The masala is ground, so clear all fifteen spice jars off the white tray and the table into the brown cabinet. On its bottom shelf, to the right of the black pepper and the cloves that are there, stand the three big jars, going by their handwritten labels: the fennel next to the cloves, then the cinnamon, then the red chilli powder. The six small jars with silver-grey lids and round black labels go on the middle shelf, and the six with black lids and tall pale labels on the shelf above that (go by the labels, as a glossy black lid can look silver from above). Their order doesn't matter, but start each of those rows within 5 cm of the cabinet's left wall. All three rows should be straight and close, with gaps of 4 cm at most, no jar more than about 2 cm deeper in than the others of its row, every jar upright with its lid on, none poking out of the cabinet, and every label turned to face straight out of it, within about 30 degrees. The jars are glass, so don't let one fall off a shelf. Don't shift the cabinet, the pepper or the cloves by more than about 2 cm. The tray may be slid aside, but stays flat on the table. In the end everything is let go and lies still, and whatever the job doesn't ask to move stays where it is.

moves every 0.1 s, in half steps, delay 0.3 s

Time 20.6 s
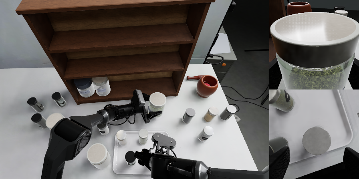C554 R519664285503596528593508463073 L527671352594520527528499404079

L436472522504450500490
L434468524504450500490
L436464524506450497490
L438460525507452495490
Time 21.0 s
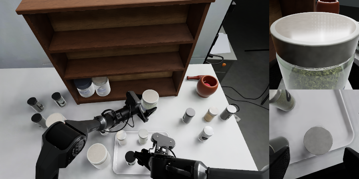C554 R518664285502596528593508464073 L517670356582523552554499416079

L438458525509452493490
L440456525511450491490
L438456521513450491490
L438456519515450491490
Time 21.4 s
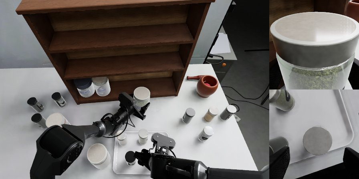C554 R519664285503596528593508464073 L507668360564524573575499434079

L435460512515450493490
L431462508514448495490
L434470500510452499490
L440476495508458501490
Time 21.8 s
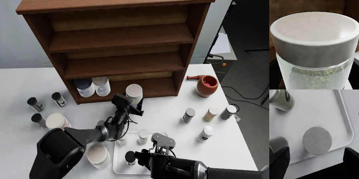C554 R519664285503596528593508464073 L498666362543521588590498457079

L448478493508466501490
L464478495508476501490
L472478496508482503490
L476482496508484505490
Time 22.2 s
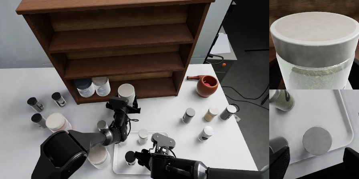C554 R519664285503596528593508464073 L489665362519520596598497481079

L476482496506486505490
L476482498506486503490
L478484498506486503490
L482482500508488503490
